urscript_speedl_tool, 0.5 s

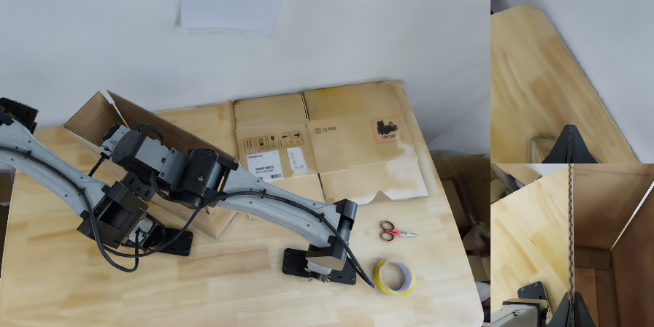R -229 629 240, -66 66 36, 50 3 87, 2. L -484 649 343, -29 82 49, 39 -37 84, 0. Camera 970, 0 93 36, 100 0 0

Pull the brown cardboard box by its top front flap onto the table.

speedl(in_tool([0.001, -0.004, -0.002, 0.01, 0.01, 0.00]), a=5) # right
rq_move(255) # right
speedl(in_tool([0.000, 0.000, 0.000, 0.00, 0.00, 0.00]), a=5) # left
rq_move(255) # left
